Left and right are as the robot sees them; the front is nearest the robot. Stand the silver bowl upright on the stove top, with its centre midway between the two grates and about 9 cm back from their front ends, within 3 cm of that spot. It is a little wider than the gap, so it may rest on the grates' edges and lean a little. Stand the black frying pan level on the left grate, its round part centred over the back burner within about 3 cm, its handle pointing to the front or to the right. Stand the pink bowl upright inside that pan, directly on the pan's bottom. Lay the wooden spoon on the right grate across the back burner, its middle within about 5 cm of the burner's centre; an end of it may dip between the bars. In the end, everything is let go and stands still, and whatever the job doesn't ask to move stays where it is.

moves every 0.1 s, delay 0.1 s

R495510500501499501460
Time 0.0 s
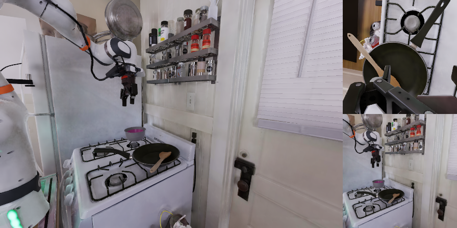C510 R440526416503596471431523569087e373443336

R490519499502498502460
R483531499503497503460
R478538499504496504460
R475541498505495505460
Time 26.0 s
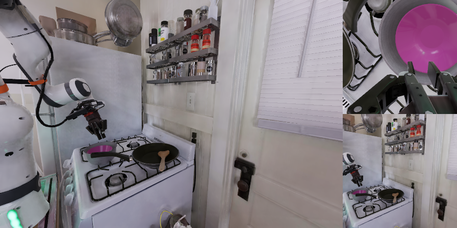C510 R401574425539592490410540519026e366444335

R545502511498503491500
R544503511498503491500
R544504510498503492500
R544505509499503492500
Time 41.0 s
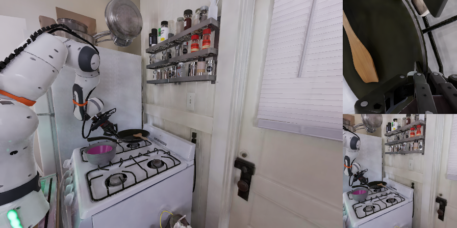C510 R397594485562577513424563483006e392467390

hold
hold
hold
R499501499499500500520
R499501499499500500520
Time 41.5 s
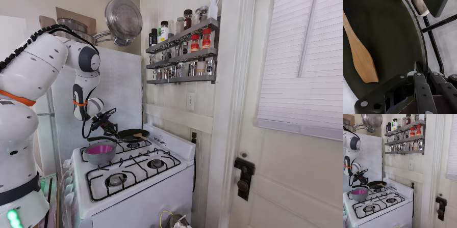C510 R397594485562577513424563483006e392468390

R499501499499500500519
R498503498499500501511
R498506496
R498507495
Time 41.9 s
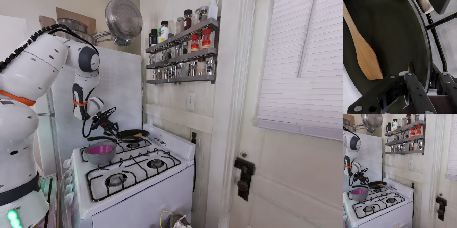C510 R398593486563576513425565484026e391468390

R498506495
R498506495
R498506496
R499505497
R499503499
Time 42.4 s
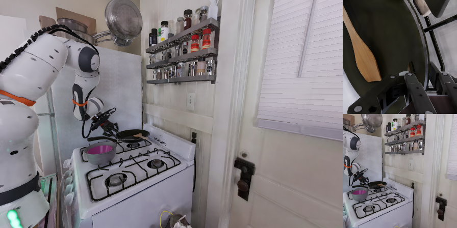C510 R397594485563577512425564483026e391468390

hold
R492493499
R486485498
R479474496
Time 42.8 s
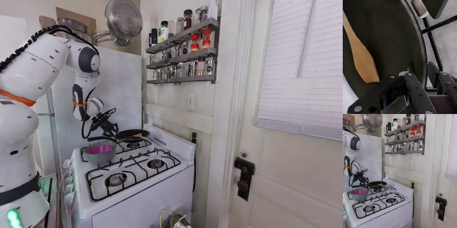C510 R396594484562577512425563483026e391467390

R474464495
R484457494499499501500
R497454491497498502500
R517457490494496505500
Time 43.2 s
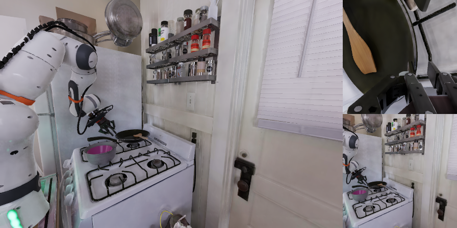C510 R390588485559580513423561482026e390465387

R531462490492495508500
R540471491491493511500
R543478492491493512500
R542486493491492512500
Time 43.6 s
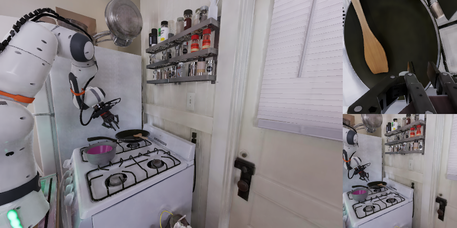C510 R398578484552585508419552473026e392459380

R540491493491492513500
R537494494491492513500
R537494497491492513500
R537493500491492513500
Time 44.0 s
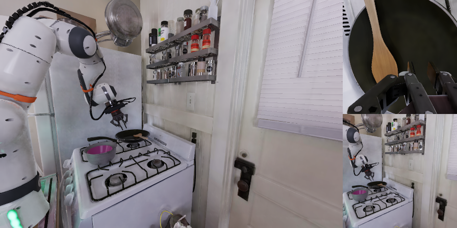C510 R413576482539592503415537462026e398458376

R537494503491492514500
R536496505491492514500
R535499504490493514500
R523501505492495511500
